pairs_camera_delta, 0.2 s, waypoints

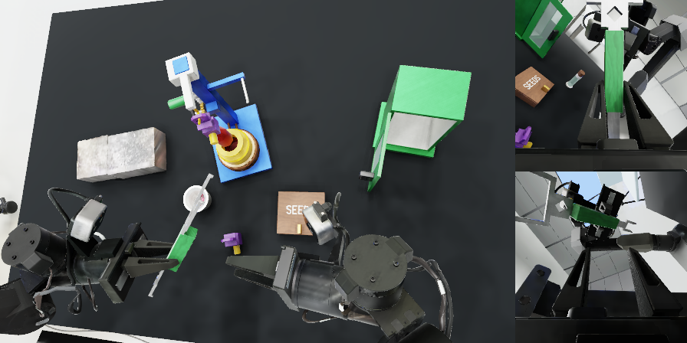R -25 127 451, -93 -11 36, 25 55 80, 39. L -119 120 482, 97 -14 -21, -9 57 -82, 18. Camera 703, -23 -18 -96

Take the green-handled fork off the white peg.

R: position x=-1 y=+3 z=-1 rotation rx=-15.7 ry=+2.2 rz=+2.9 grip=+2 | L: position x=-14 y=-5 z=+10 rotation rx=+14.8 ry=-3.3 rz=-3.9 grip=-18
